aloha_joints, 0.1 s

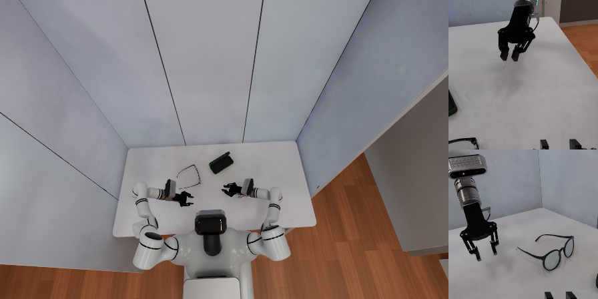R joints 20 125 -56 -57 -114 -83 81, 364 -69 106, 33 83 -45, 90 -42 -10, 20. L joints -30 -112 54 47 127 100 -66, 308 138 88, 0 -74 -67, -99 7 -8, 31. Camera -114 -33 1474, 48 -3 -88, -6 -100 0
[-0.531, -1.959, 0.946, 0.818, 2.215, 1.737, -1.154, 0.48, 0.347, 2.177, -0.980, -0.999, -1.984, -1.453, 1.416, 0.31]

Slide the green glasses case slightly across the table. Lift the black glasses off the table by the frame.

[-0.694, -1.949, 1.065, 0.835, 2.306, 1.686, -1.076, 0.45, 0.302, 2.231, -1.157, -1.129, -2.027, -1.233, 1.615, 0.30]
